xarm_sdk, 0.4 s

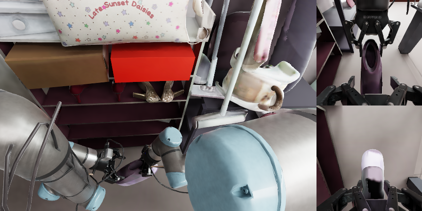R 370 5 326, 1 37 -93, -100 3 0, 58. L 369 88 323, -2 -67 -74, -100 2 1, 88. Camera 87 0 1134, 62 -11 -77, -10 -99 6
right.set_servo_cartesian([369.7, 5.3, 325.7, 179.9, 21.6, -91.8])
right.set_gripper_position(560)
left.set_servo_cartesian([368.7, 88.0, 322.7, 179.4, -41.9, -91.0])
left.set_gripper_position(850)

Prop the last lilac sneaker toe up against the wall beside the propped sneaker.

right.set_servo_cartesian([369.7, 5.1, 325.7, 179.8, 21.6, -91.9])
right.set_gripper_position(177)
left.set_servo_cartesian([367.8, 46.5, 274.9, 179.6, -41.7, -90.9])
left.set_gripper_position(848)
